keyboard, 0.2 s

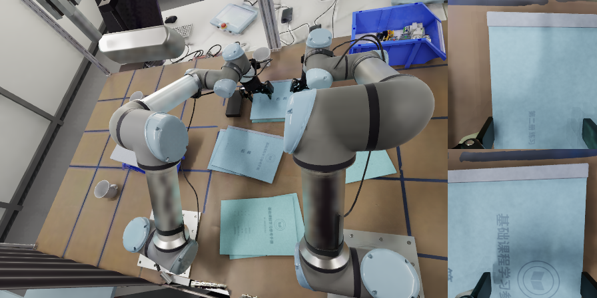R 69 891 658, -15 99 3, 97 15 -17, 88. L -132 890 694, 15 99 -2, 97 -16 -17, 88. Camera 927, -30 84 44, 94 34 0

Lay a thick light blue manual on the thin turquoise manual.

R> f3 L> f2 x1
